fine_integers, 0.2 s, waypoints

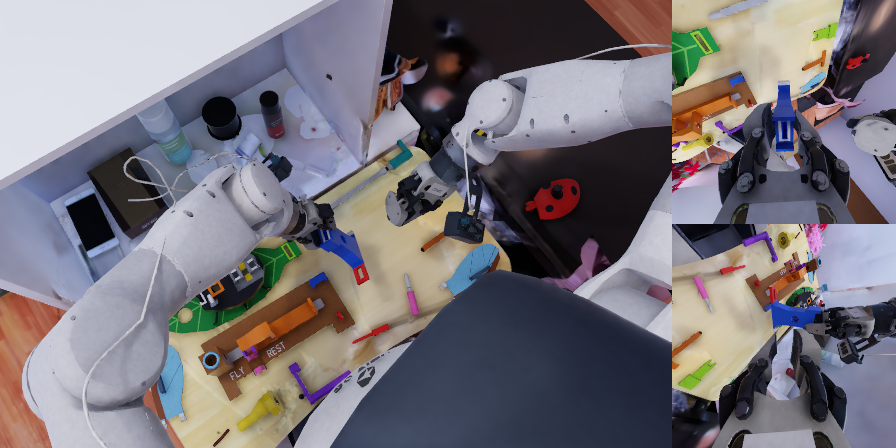R 313 -211 253, -4 76 -64, 44 59 68, 18. L 377 -108 207, -17 -44 -88, -14 -87 47, 26. Camera 131 39 1150, 25 -17 -95, -57 -82 0
31310,-21134,25274,-5733,-25944,-11921,1823,37749,-10827,20717,26481,-2438,-1856,2609

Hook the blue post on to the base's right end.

31304,-21144,25263,-5718,-25947,-11919,1914,35672,-8311,17740,27747,-2033,-1955,0
